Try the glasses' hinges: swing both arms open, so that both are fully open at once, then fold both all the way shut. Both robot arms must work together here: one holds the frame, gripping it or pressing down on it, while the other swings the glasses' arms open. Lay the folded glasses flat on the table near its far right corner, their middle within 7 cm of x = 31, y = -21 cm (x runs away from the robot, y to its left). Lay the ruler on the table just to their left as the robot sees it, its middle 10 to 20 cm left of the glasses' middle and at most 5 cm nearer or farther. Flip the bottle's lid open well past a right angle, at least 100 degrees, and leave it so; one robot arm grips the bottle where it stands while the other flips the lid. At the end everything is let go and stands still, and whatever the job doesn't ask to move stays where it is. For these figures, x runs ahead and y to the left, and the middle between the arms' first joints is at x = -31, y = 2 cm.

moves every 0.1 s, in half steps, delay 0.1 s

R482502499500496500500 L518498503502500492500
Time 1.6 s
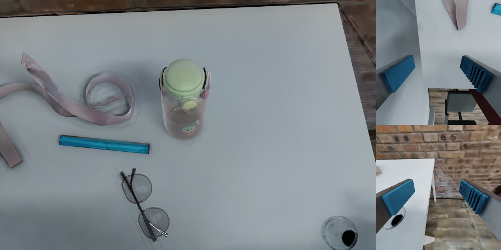C564 R595694305493537593600503506074e599657170 L401692315500600502600500507074e388663274

R456504498500490502500 L538494508505498484500
R424506496502480502500 L572490512506496468500
R398508495502474502500 L597488515508496456500e516514493
R380510494502470502500 L611486518511496450500e517520485
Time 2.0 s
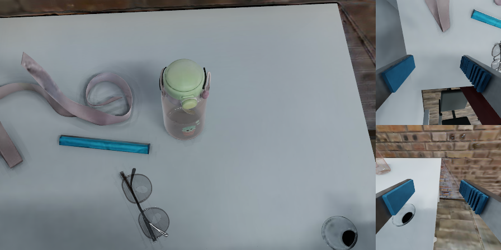C564 R585695305485536592599503515075e601658171 L412691317517598505598483508074e392665274

R376510496502468502500e541526528 L615486516511496448500
R370510493502466502500e546534540 L619486514511496448500
R370510491504466498500 L616488512511496448500
R370510493504468500500 L596490507508494456500
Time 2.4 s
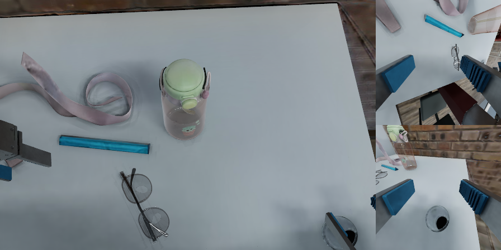C564 R559697304463535586592503538075e608664178 L437689320551585513585447509074e399671269

R372510494502468502500e538554576 L578490504508496464500
R372510492502466502500e539556590 L554492503505498474500
R372510492504466498500 L534494502503498482500
R374510494502468500500 L516496503502498492500
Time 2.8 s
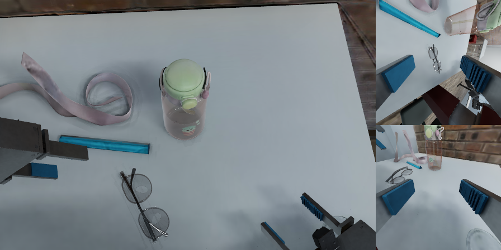C564 R532700303444533576581501559075e613674194 L451688321569570518570429509074e407677263

R374510492502468502500 L504498502
R372508492502466502500
R374510490502466500500e486534625
R386506494504470502500 L502496500
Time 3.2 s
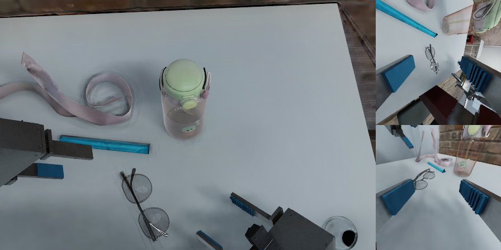C564 R505702302428532561564500576075e611684216 L452688321571568518568427509074e408678262

R394508489502472502500 L502496500
R418514490500478500500
R444520493500486500500
R468524492500492502500
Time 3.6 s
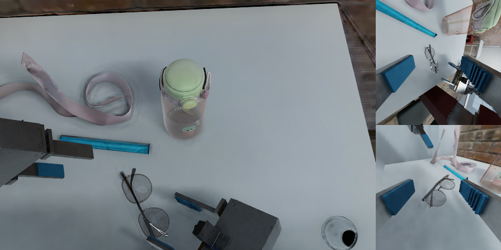C564 R486705302418531548550499586075e606687234 L453687321571568518568427509074e408678262

R488528491
R496518492
R496506492e504498506
R496502492e506498508
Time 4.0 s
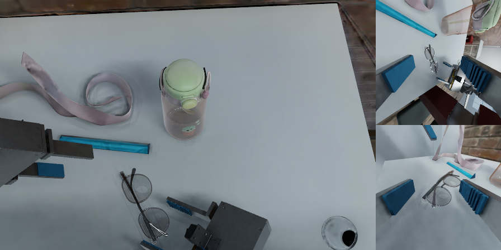C564 R483709302417531547549500587075e604687235 L453687321571568518568427509074e408678262

R496500492
R498502494
R496502494
R498500496
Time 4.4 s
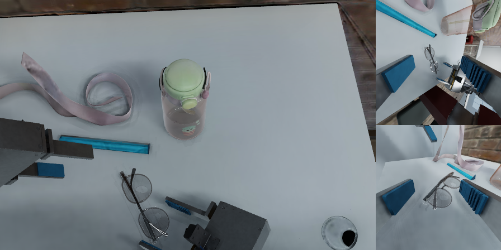C564 R483709302417530546549499587075e604687236 L453687321571568518568427509074e408678262

hold
hold
hold
R496514508
R489526515
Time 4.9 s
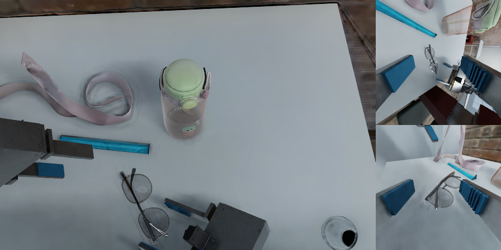C564 R483710301417531546548500588075e604687236 L453687321571568518568427509074e408678262

R489530519498500498500
R489534519
R493526512
R498516504
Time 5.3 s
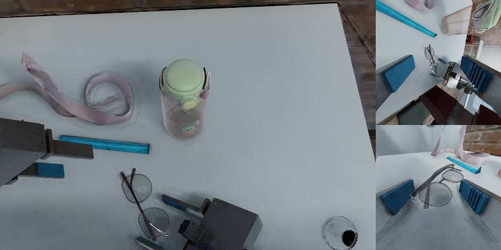C564 R481716305417532546548500588075e600687237 L453687321571568518568427509074e408678262

R500508500
hold
hold
hold
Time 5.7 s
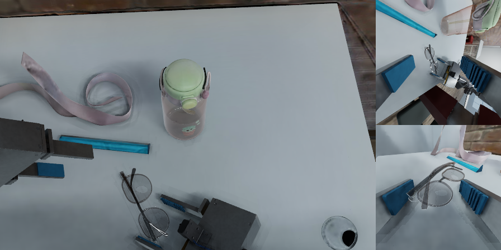C564 R481717306417531546548500588075e599687237 L453687321571568518568427509074e408678262

R508500508
R517500515
R519498521
R519498523
R515500521
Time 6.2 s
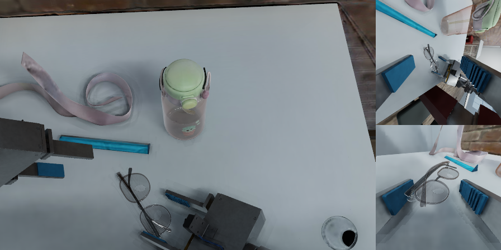C564 R483717308417531545548500588075e602687239 L453687321571568518568427509074e408678262

R511500521
R505500512
R502498504
hold
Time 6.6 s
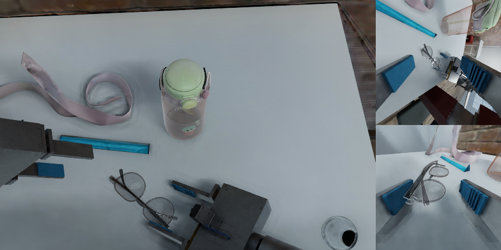C564 R485717312417532546548500588075e603686242 L453687321571568518568427509074e408678262

hold
hold
R488500495
R477502489502502502500
R484502493e479506481
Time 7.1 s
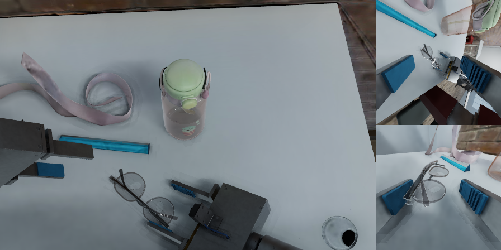C564 R485717312417531546549500587075e603687242 L453687321571568518568427509074e408678262

R494500496
hold
hold
hold
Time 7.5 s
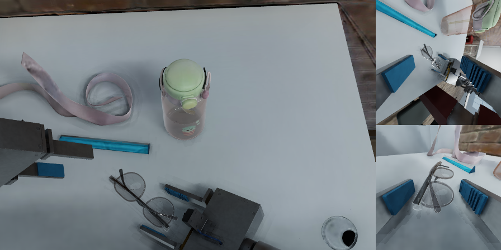C564 R482717310417530546549500587074e600687239 L453687321571568518568427509074e408678262

R502500502500500500460
R502500502500500500460
R502500502500500500460
R500500500500500500460
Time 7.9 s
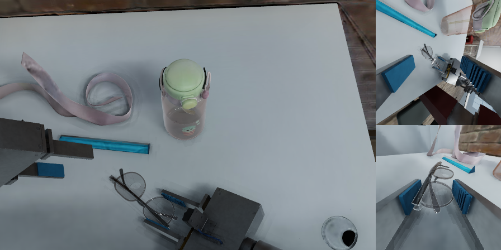C564 R482717311417530546549500587050e600687240 L453687321571568518568427509074e408678262

R500500502500500500460
R502500502500500500460
R504482500 L516500501502500492500
R502464500 L534500502505498482500
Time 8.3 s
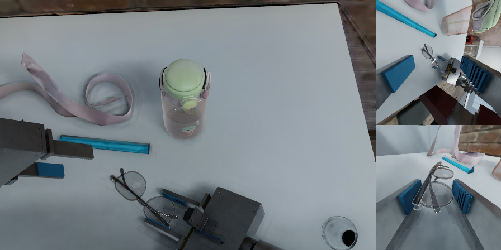C564 R483717311417530547549500587050e601687240 L453687321571567519567426509074e409679260

R524454497500506500490 L564502499506496466500
R548452494500512500490 L588502496508496454500
R573468492500518500490 L601504483509494448500
R591480491500524500490 L605504473509494442500e552530388
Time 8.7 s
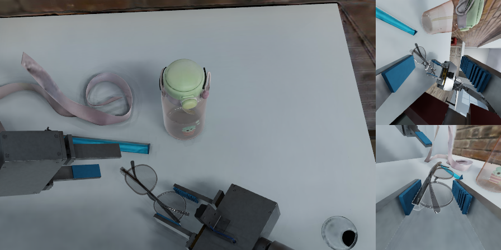C564 R490707310420530552554500584050e607686238 L468687320586545524545411505074e418684249

R591484487500524500490 L592502455509494442500e532522379
R593486487500524500490 L583504434507494442500
R579488488500520500490 L569506437506494452500
R569490489500516500490 L559508445504496460500e516498425
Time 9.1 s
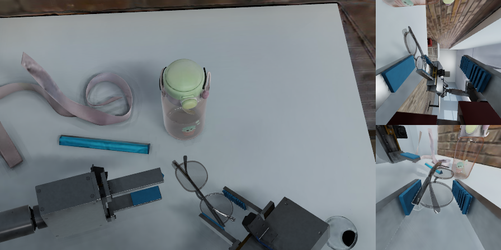C564 R510703308430530565568499573050e614684219 L488688310595504530504400498074e428688227

R547494490500512500490 L551510475501498476500e490502463
R532496496500508500490e494488458 L546514500499498490500
R514498497 L534510510
L525506511e479506511
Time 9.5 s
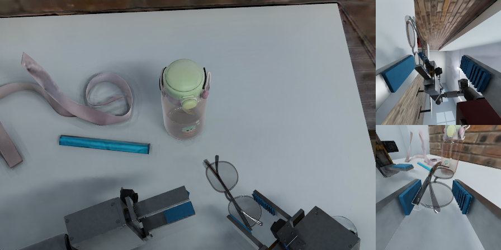C564 R520702307436530571574498567050e615681207 L499690306594488532489401497074e431687219

L514502509e472508507
hold
hold
hold
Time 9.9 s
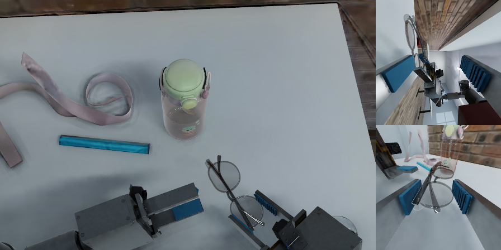C564 R520702307436530571574498567050e615681207 L501691307594488532489401497074e429688220

hold
L514500509
L529500517
L537498522e487504523
L539496524e479506527
L537498524
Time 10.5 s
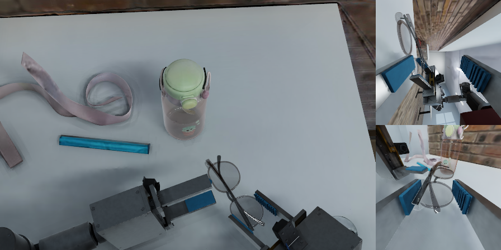C564 R520702307436530571574498567050e615681207 L507691311594488532488401497074e428688224

L533498526
L510496537e476502543
L486494545500500498500e453502550
L492478540
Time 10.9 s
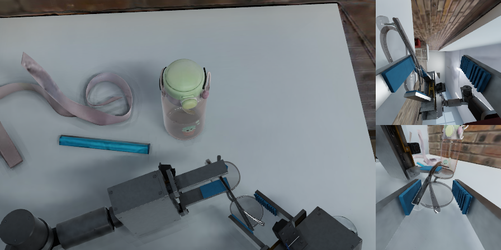C564 R520702307436530571574498567050e615681207 L512690317594488532488401497074e426688231

L506460534
L516456531
L521454529e478496537
L513462525e468496536
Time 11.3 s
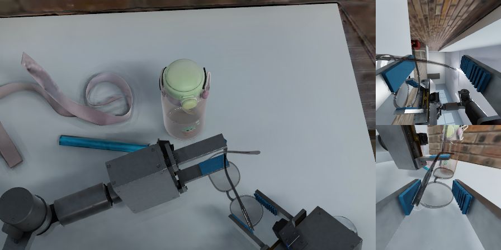C564 R520702307436530571574499567050e615681207 L513683325594488532488401497074e424687238

L505476516
L501488510
L500496504
L507498484
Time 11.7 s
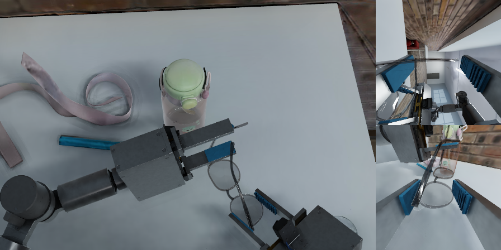C564 R520702307436529571574499567050e614681207 L514679327594488531488401498074e420687243

L516496469
L525494447e482512463
L534492428e478514451
L536494418
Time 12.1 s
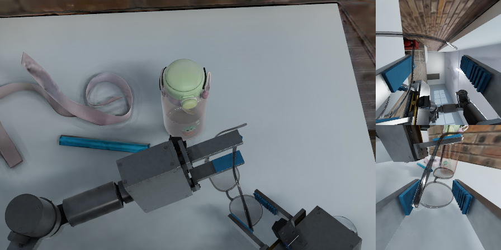C564 R520702307436530571574498567050e614681207 L519676318594487532488401496074e419689236

L534496420
L530496431
L523498445
L516498461e487502477
